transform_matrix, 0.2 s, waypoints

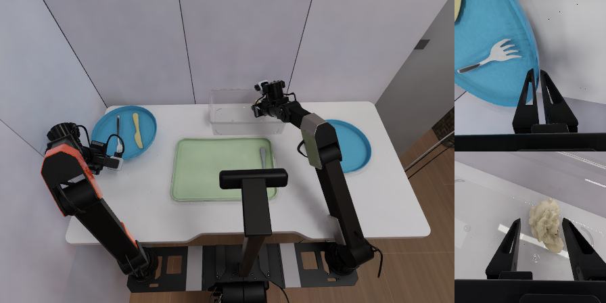R 588 -96 50, 71 29 -64, 37 -93 0, 50. L 329 470 70, 47 -7 -88, -84 27 -47, 7. Camera -156 49 843, 55 -1 -84, -2 -100 -1
right matrix: 0.594 0.375 0.712 0.588 0.237 -0.927 0.291 -0.096 0.769 -0.004 -0.639 0.050; gripper: 0.050
left matrix: -0.274 -0.841 0.467 0.329 -0.959 0.273 -0.072 0.470 -0.067 -0.468 -0.881 0.070; gripper: 0.007

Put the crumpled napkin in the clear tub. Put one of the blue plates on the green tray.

right gripper: 0.054
left matrix: -0.270 -0.855 0.443 0.326 -0.959 0.281 -0.043 0.462 -0.087 -0.437 -0.895 0.070; gripper: 0.000
